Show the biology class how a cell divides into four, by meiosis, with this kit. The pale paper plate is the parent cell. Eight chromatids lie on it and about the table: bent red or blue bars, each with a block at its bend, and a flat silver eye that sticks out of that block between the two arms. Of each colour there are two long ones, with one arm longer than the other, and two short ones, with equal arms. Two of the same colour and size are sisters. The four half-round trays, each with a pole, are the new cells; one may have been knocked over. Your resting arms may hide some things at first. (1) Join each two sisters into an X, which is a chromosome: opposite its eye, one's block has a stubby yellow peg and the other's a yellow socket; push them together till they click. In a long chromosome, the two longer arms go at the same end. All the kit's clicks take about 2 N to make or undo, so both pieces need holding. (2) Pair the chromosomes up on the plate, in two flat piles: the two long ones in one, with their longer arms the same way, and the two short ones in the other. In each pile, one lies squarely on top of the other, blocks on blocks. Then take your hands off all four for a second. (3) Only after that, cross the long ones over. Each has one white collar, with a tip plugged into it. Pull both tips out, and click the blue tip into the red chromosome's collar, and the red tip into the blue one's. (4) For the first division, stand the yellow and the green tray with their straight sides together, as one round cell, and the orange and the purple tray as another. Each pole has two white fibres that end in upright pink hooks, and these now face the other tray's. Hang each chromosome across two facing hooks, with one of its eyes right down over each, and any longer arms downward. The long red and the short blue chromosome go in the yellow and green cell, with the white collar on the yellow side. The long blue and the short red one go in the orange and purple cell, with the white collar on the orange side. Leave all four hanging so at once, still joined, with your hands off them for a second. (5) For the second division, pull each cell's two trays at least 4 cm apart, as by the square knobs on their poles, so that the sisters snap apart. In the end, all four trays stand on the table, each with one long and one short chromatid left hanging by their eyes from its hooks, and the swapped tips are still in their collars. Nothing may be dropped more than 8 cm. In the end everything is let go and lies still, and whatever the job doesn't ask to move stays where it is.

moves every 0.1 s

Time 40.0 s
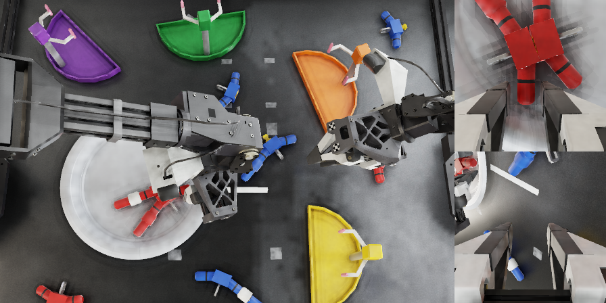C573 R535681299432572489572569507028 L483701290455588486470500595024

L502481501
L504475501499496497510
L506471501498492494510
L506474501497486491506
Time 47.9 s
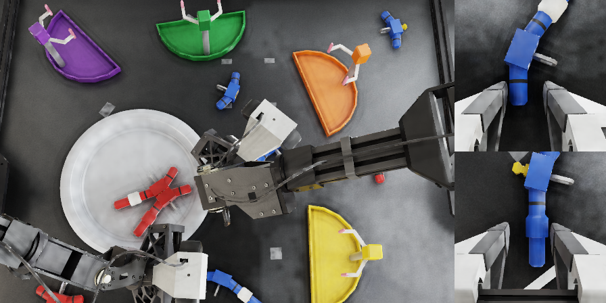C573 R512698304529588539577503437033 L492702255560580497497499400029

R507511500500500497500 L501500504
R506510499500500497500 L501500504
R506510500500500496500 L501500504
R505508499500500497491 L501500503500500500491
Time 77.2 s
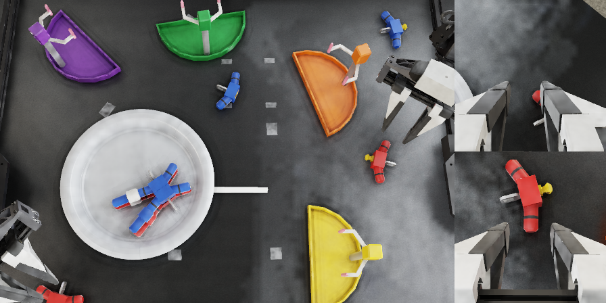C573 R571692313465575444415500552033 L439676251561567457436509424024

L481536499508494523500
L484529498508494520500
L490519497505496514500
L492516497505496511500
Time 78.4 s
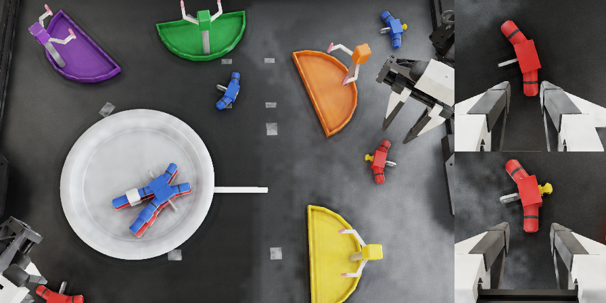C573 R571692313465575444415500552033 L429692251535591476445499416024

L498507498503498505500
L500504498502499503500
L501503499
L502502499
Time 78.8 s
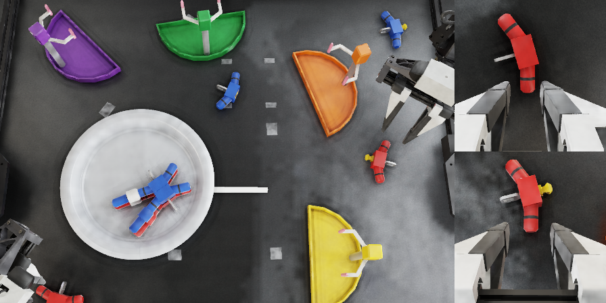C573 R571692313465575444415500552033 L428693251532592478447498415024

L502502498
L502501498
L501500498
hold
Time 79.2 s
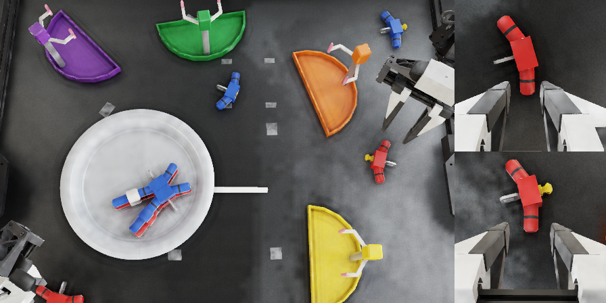C573 R571692313465575444415500552033 L429693251532592478447499415024

hold
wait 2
R498506498 L500507500
R497511497 L500513500500499500500
R498511495 L499513500
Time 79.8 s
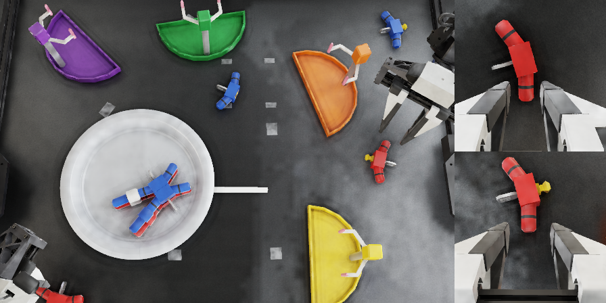C573 R570694313465575445415499553033 L430695250533592478447499415024

R498510495 L497513502
R498509495 L496513503501499501500
R498509495 L496513504
R499509495 L496512504
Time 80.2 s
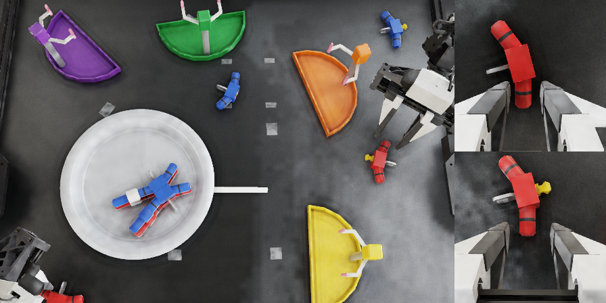C573 R569698312465575445415499553033 L430698249533592478448499415024

R500508495 L496511504
R500507496 L495510505
R500506495 L495509505
R500504497500500501494 L495507505
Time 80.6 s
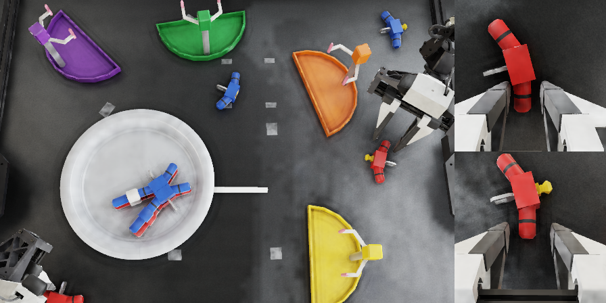C573 R569700311464575445415499553033 L430701249533592478448499414024

R500502496499500501494 L495505505
R500501497 L495504506
R501501497 L495504506
R502501498 L495503506
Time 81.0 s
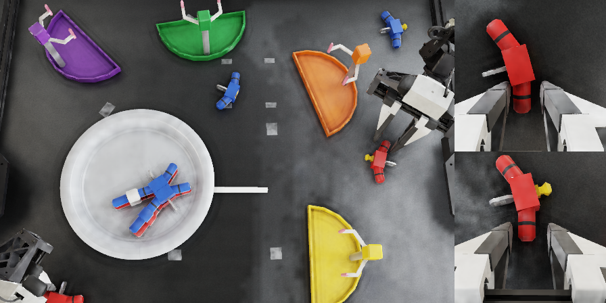C573 R569700311464575445416499554028 L430701249533592478447499415024

R502500498 L495503505
R501500499500499499491 L497502503501499500495
R501500499500499500491 L498501503501500500495
R500500499500500500494 L499501501
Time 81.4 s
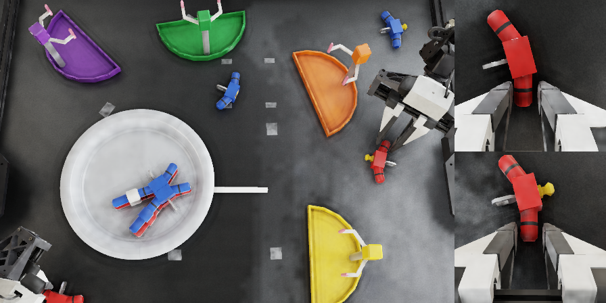C573 R569700310464575444415499553020 L429702250532592479448499415020

hold
hold
hold
hold
R500500501500500500481 L500500501500499500480
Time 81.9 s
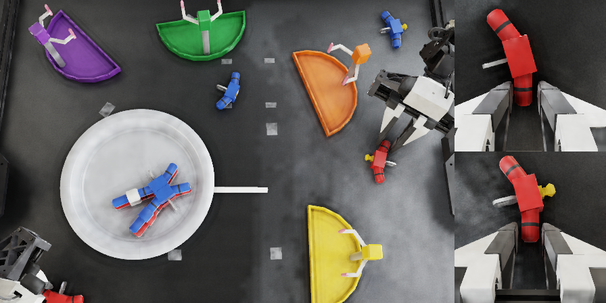C573 R569700310464575444415499553016 L429702250532592479448499415017

R500500500500500500481 L500500501500499500480
R500500500500500500487 L500500501500500500487
R500500500500500500487 L500500500500500500487
R500500501500500500487 L500500500500500500487
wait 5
R500494500 L500490500
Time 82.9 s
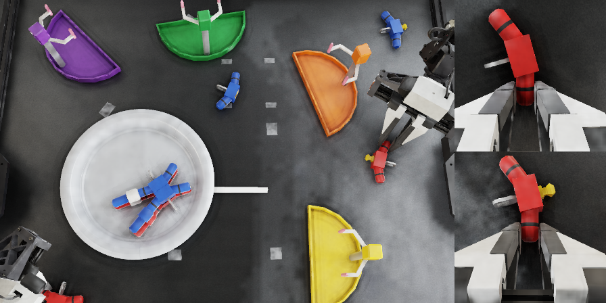C573 R569700310464575444415499553013 L429702250532592480447500415014

R500488500 L500481499
R499478501501501501490 L504470500497492502490
R498473502502502502490 L507463500495485503490
R498467501505506506490 L515461503494480504490
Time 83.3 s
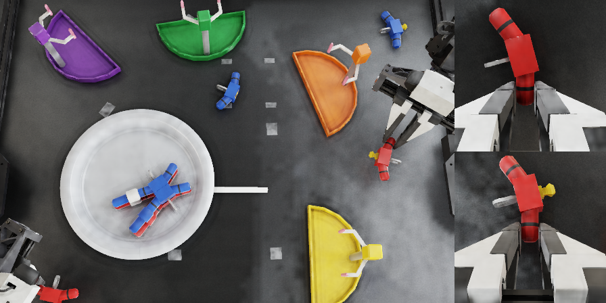C573 R569693310463575445416498554013 L429693252531593482456498410014

R499463502507509508490 L519462506494478505490
R499461502509510510490 L526466510493477505490
R498461502509510511490 L529470512494478505490
R487464500505502509490 L533476515494478505490
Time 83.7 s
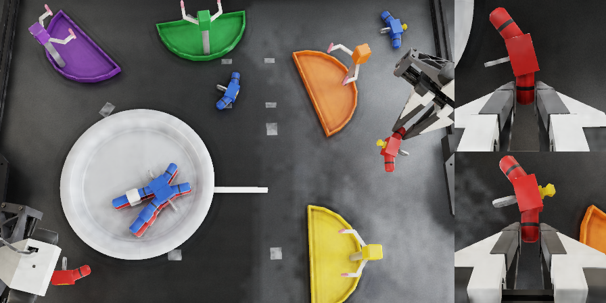C573 R569681310451575456421484560013 L435684257529595485479491403014

R477468499501496507490 L535480516494478504490
R479479500500494505490 L526487510496485502490
R475484502497493504490 L527490511496485503490
R470487503493491502490 L531491513495483504490
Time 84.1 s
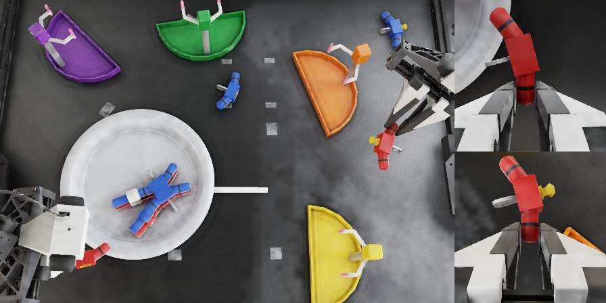C573 R562673309450572451418480555013 L444680262526596487504485401014

R461489502490489501490 L537491519495479504490
R458491500489488501490 L539491520495478504490
R456492500490489501490 L538492519495479504490
R454493501490489501490 L538493519495479504490
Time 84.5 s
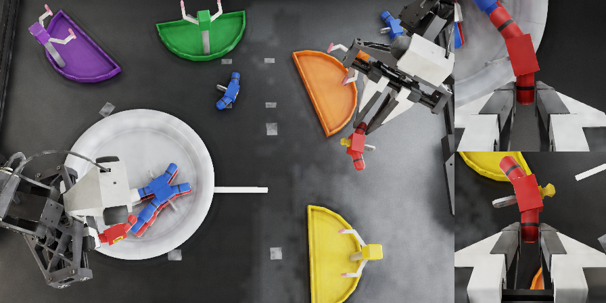C573 R549672309459565435411488544013 L455679270522597488530482406014

R466494501493492501490 L529494513496485502490
R465495502493494501490 L528495513496485502490
R461496501493493501490 L530494514496483502490
R465495501494494501490 L527494513497486501490
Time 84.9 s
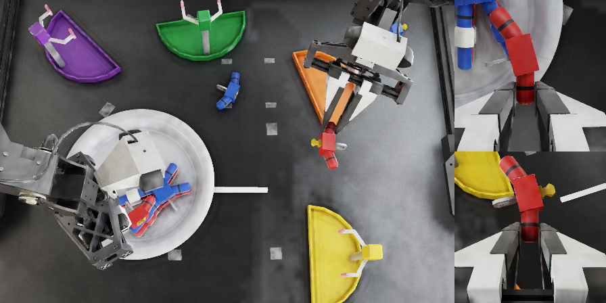C573 R538672308467558426407493536013 L462679275520597489548480414014

R463496500494494502490 L529494514497485501490
R460497501493494502490 L531494516496484502490
R465497501495495502490 L528494514496486501490
R464500499495495502490 L528495516497485502490
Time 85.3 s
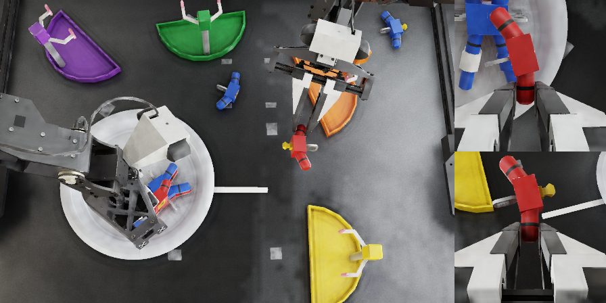C573 R527673308473552419404496529013 L470680280517598488563480425014

R461503500494494501490 L531495516496483503490
R467502500494496501490 L527494514497486501490
R474509500492497499490 L530495516497484501490
R478516501490498497490 L534495518496481502490
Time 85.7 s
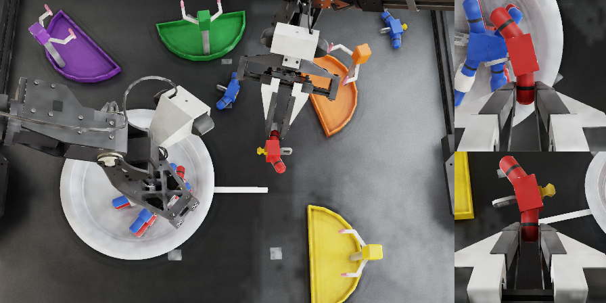C573 R518678307480545413403502524013 L478680284514598488577482439014

R484520501489499495490 L538496522496479503490
R488517501491500495490 L535497522496480503490
R491509501494500498490 L528496516497485501490
R491504501496501500490 L525495512497488500490
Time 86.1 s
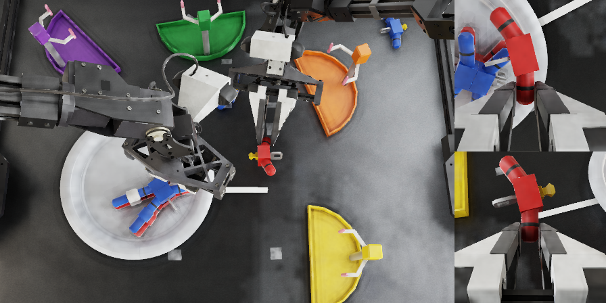C573 R516686307484537408403513522013 L487682290511599487590485458014

R490501501497501501490 L523494511498490500490
R490500502498500501490 L521493511498491499490
R490498502498500501490 L518494510498492499490
R491496502 L514493507499494498490
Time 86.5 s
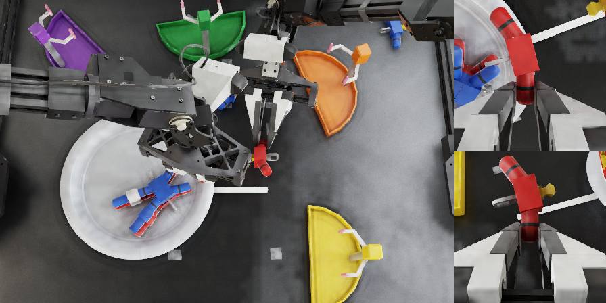C573 R515689307484533407404516522013 L492683293510598486594486468014

R491494501 L513492506499495498490
R489492501 L512493505499495499490
R489491501501500503490 L513492506499495499490
R488492501501500503490 L513492507500494498490
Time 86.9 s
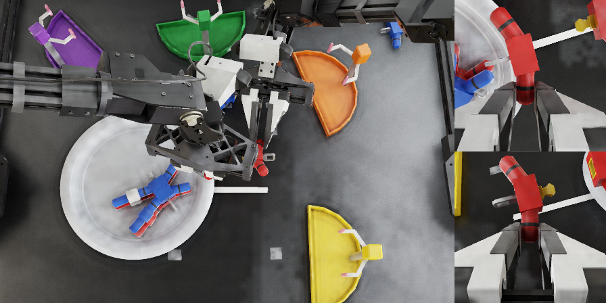C573 R513689307485533407404516522013 L494684294508599485595488473014

R488492501501500503490 L513492506499495498490
R490491501501500503490 L511491505500497497490
R492491501501501503490 L509490504500498497490
R493491501501500503490 L508489503500498497490
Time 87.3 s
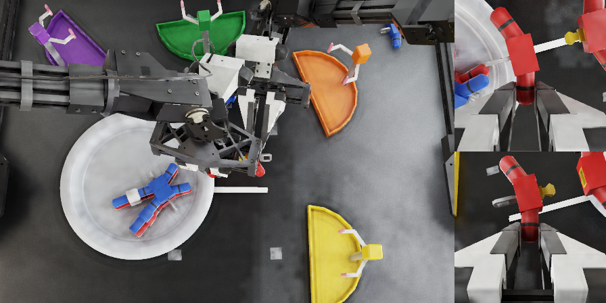C573 R512690307485533407404516522013 L495685295508598485596488476014

R494492502 L508489503500499497490
R494491502501501503490 L507490503500499497490
R494491501501501503490 L507489502500499497490
R495492501 L505491501
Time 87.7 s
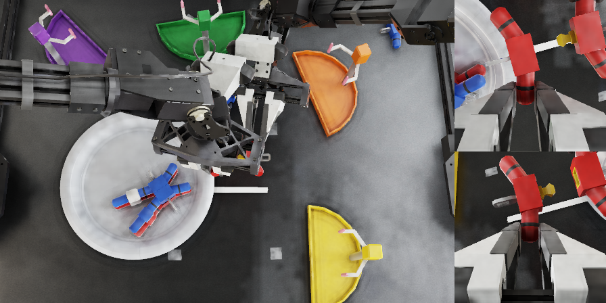C573 R512689307484533407404516522013 L496684296509598485596487476014

R496492501 L503493501
R497493501 L502494500
R499495501 L501495500
R499497501 L502495501
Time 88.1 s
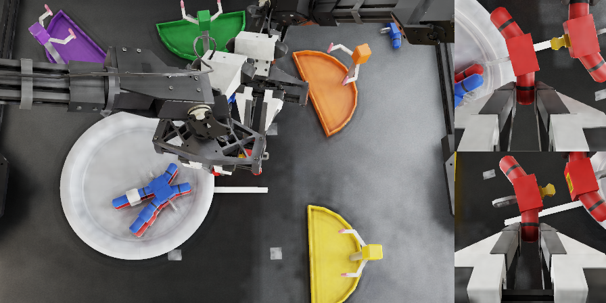C573 R511688308483533407404514522013 L497683296510598485596487477014

L501497501
L501498501
hold
hold
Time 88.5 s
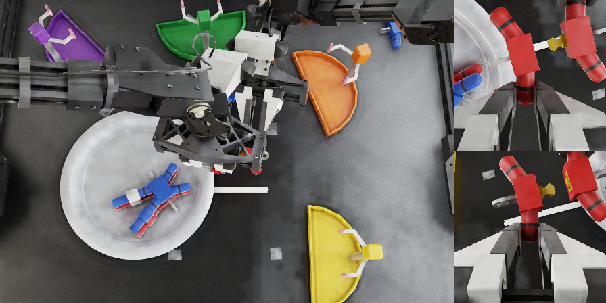C573 R511688308483533407403514522013 L497682296511598485596486477014

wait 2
R499498500
R499495501502501500490
R497495501
R497498499
R497501499
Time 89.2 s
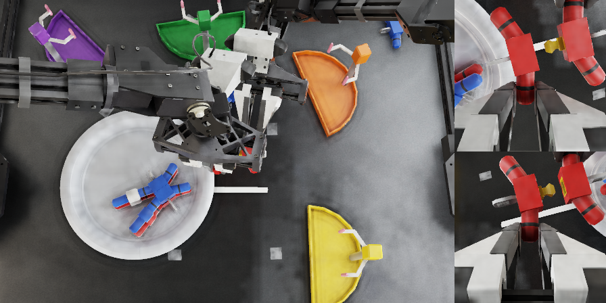C573 R510686308482535408404513524013 L497682296511598485596486477014

R495501499
R497501499
R498502499
R500504498
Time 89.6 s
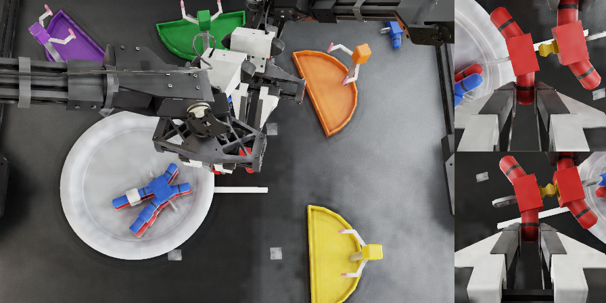C573 R508685308482535408404512524013 L497682296511598485596486477014

R501504498
R501504498
R501504499
R500503498
R501504498
R501503498
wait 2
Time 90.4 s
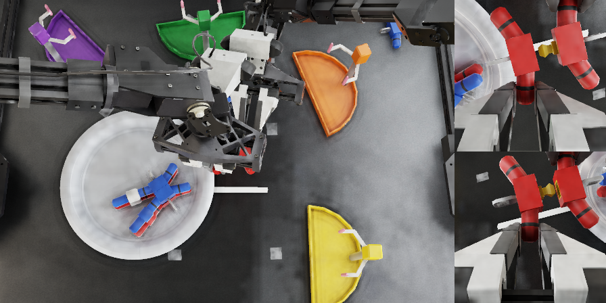C573 R509686308482535408404513523013 L497682296511598485596486477014

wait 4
R499501500499501501490
R497502499498501502490
R496502500
R496501500
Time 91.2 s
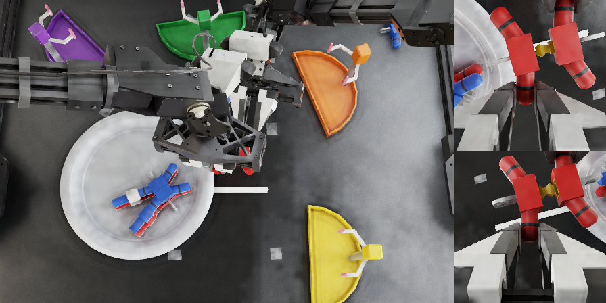C573 R508687307481533408404513524013 L497682296511598485596486477014

R495500501
R495499502
R494499501
R494498500
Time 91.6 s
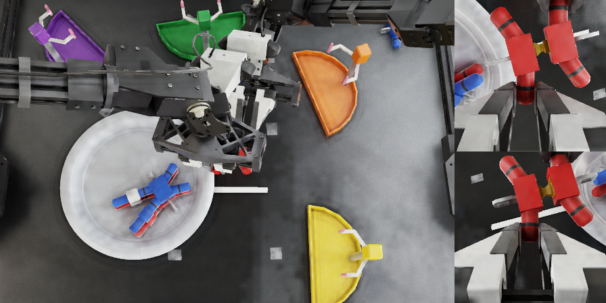C573 R507687308481533407404512524013 L497682296510598485596486477014

R492498500
R491499500
R490499500
R489499501
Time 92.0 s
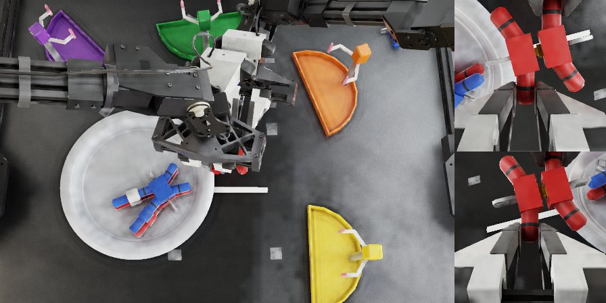C573 R505687308482533407404512523013 L497682296510598485596486477014

R491499501
R494500501
R496500500
R497499501
R497499501
R497499501
R497499501
R497500500
R497499500
hold
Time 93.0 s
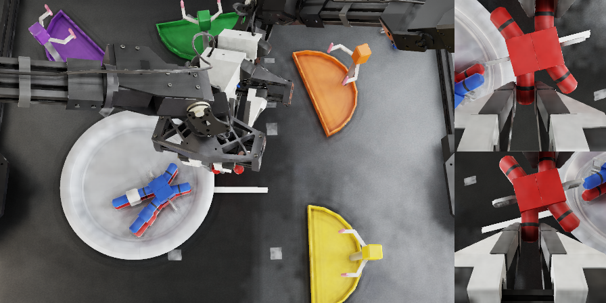C573 R504687308482533407404512523013 L497682296510598485596487477014

hold
R498499500
R498499500
R500499500 L501500499500500499514
R502499500 L501500498500500499510
R502499500 L500500499500500500507
R503498500
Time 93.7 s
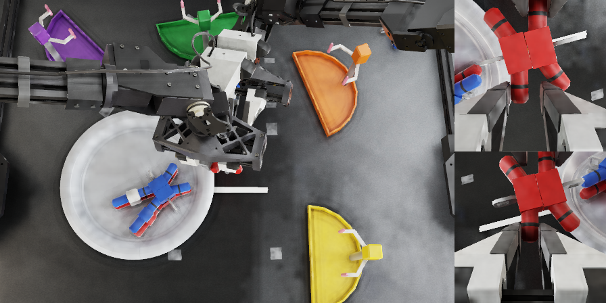C573 R503687308481534408404512524013 L497682296511598485596486477024

R503498499 L498497500
R503498499 L498493501
R503497499 L497485502
R502498501 L498477503
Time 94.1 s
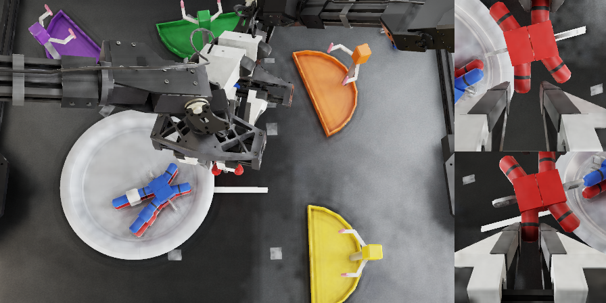C573 R504688307481533408404513524013 L497679296511598485596486477024

R501497500 L496475505501501500500
R501497500 L494477507
R500497500 L482486513507503498500
L470492518512506496500
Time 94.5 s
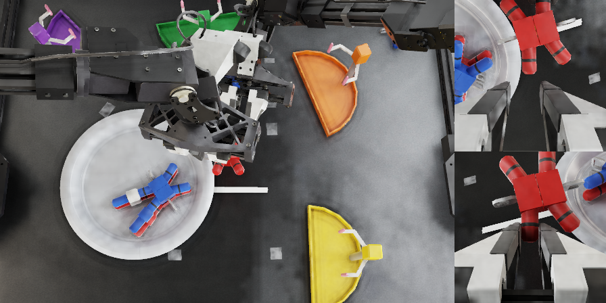C573 R504687307481533408404512524013 L493671298513599489595484473024

L461499520515507496500
L458504519515508497500
L466507514512507499500
R499494501502502499490 L466508513512507499500
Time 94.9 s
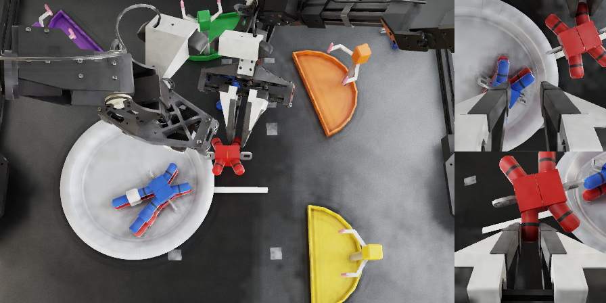C573 R504687307481533408404512524013 L481669305520598504592483463024

R498486501503503499490 L462510514513508499500
R498486500503504499490 L468509512511507499500
R493483499505506498490 L467510512512508499500
R486478499506508497490 L462512513514508499500
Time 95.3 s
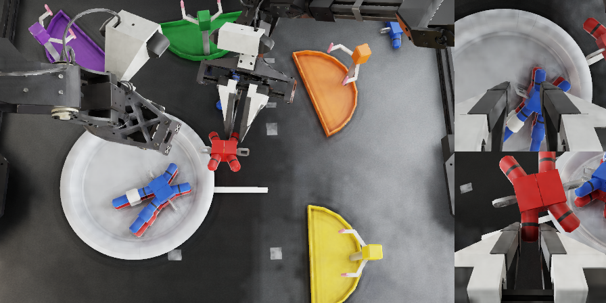C573 R502681308476538411405512530013 L470669309526595517587485454024

R486479499506507497490 L467511512512507500500
R477483498506507497490 L469511511511507500500
R468486499508509497490 L468512512511507500500
R462485500509510498490 L466512513512506500500
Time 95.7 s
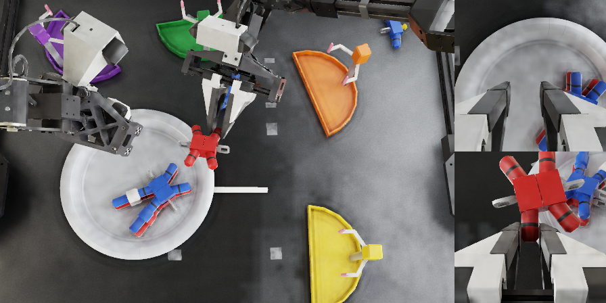C573 R495675308470547417410514541013 L460670313532591527582488445024

R459488500510510499490 L467512512511506500500
R456492501510510499490 L468512512511506501500
R456495501510509499490 L469513512511506501500
R455503500510510498490 L472513511509505502500
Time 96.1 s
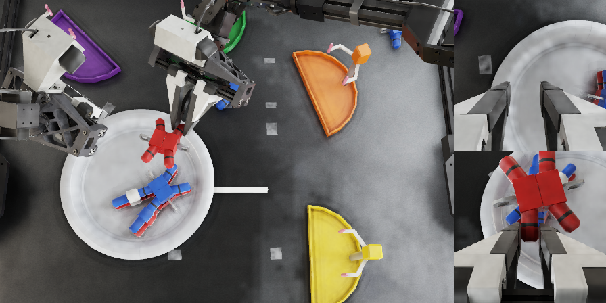C573 R481671308461557427415510552013 L451670317539585536577491437024

R455510501509511498490 L475513510508504502500
R456513501509510498490 L477513509507503503500
R462523501509510497490 L479513508506503503500
R467533502510511497490 L481513508506502503500
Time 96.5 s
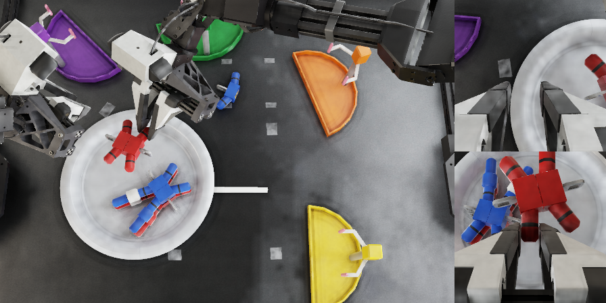C573 R468676308456566439423506563013 L445670319543580541574494433024

R473533502509510498490 L483513508505502504500
R483536502509510498490 L488513505503501505500
R490535502508509498490 L492512503501500505500
R495533502506508498490 L494513502500500505500
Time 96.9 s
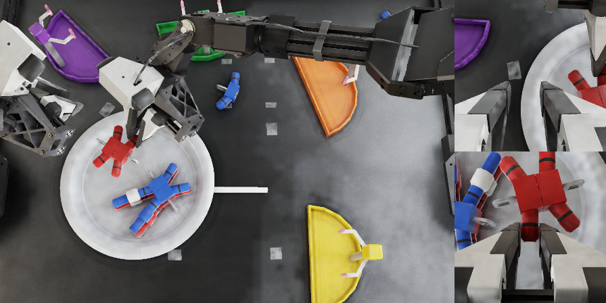C573 R462685308451572451430500571013 L443670320545578543573496432024

R498531502504506498490 L494513502500499505500
R498528502504505498490 L494513502500499506500
R499527501503504497490 L494513502500499506500
R499522499502503498490 L495510501500500505500
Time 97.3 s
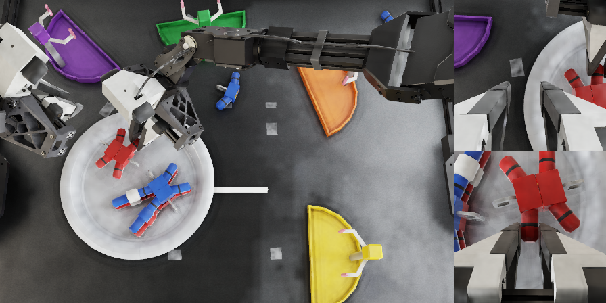C573 R462692309449575457433498574013 L442672321543579544573498432024

R500520498501502498490 L497506501
R500519499 L499503501
R499518499 L498502500
R500518500 L499501500
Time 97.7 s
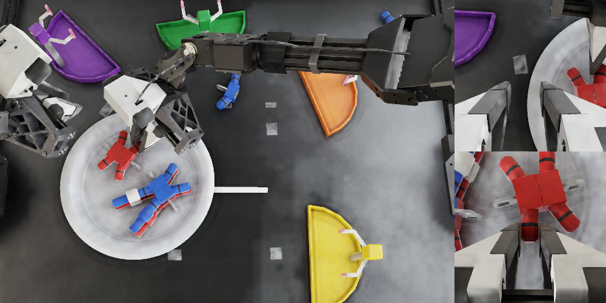C573 R462695309449575458434498575013 L441673321541580544574499432024

R500516498
R500515498
R499513499
R500512499
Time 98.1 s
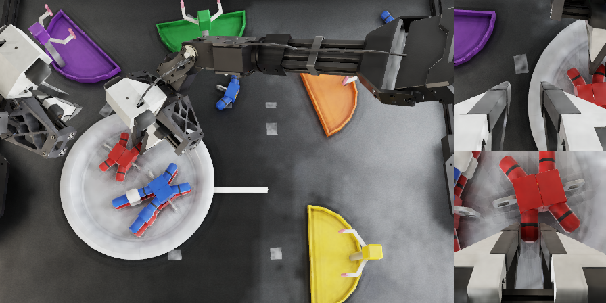C573 R462697309449575458434498575013 L441673321541580544573500432024

R499510500
R499509499500501499514
R499509499500500499511
R499509499500500499508
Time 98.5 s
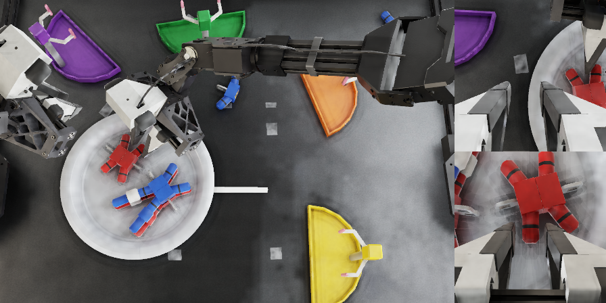C573 R462698309450575458434498575023 L441673321541580544573500432024

R499507499
R498502500
R498500500
R498498501
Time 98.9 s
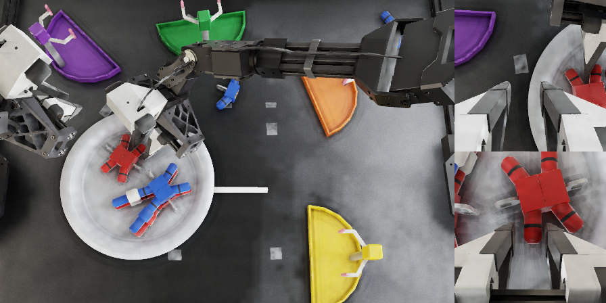C573 R462700308450576458434499575023 L441673321541580544573500432024

hold
hold
hold
hold
R503491503
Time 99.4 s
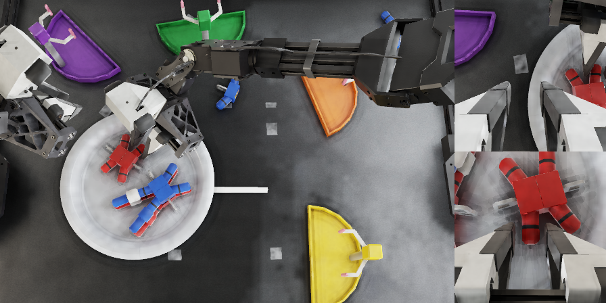C573 R462699308450576458434498575023 L441673321541580544573500432024

R506483505
R511470506500504500510
R515458507500508501510
R514461508500508501506
